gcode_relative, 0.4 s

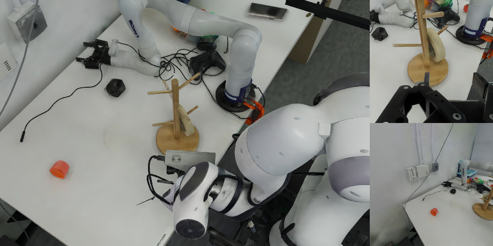R 385 -28 197, 44 -72 -53, -87 -50 -4, 70. Camera 100 451 1261, 29 -45 -84, -84 -54 0

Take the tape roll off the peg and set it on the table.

G91 G1 X16.0 Y-35.9 Z-27.5 A-5.6 B2.5 C11.6 S70.1
